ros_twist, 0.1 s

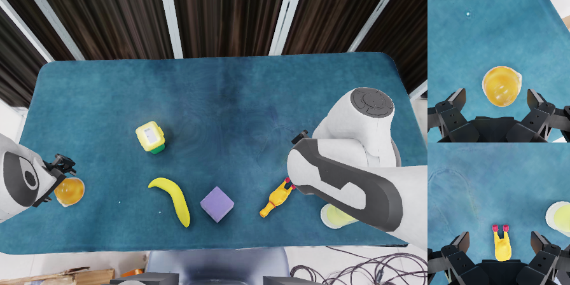R 383 -232 136, 0 0 -100, -76 -65 0, 85. L 313 467 102, 1 -1 -100, -81 59 -1, 85. Camera 135 20 860, 39 2 -92, 3 -100 -1

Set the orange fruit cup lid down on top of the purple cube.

right_twist: {linear: {x: 0.000, y: 0.000, z: 0.000}, angular: {x: 0.00, y: 0.00, z: 0.00}}
right_gripper: {position: 0.085}
left_twist: {linear: {x: -0.002, y: -0.002, z: -0.030}, angular: {x: 0.00, y: 0.00, z: 0.00}}
left_gripper: {position: 0.085}
